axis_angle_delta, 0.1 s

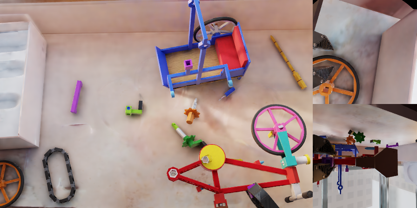R 225 -172 116, 80 60 0, 0 0 100, 18. L 226 527 16, 24 7 -97, 25 -97 0, 32. Camera 159 0 909, 32 6 -94, 2 -100 -6

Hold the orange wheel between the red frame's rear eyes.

right position: 0.0 0.0 0.0; rotation: 0.14 0.84 0.52 0.1; gripper: 0.0
left position: 0.0 0.1 0.0; rotation: 0.02 -1.00 0.01 0.5; gripper: 0.0
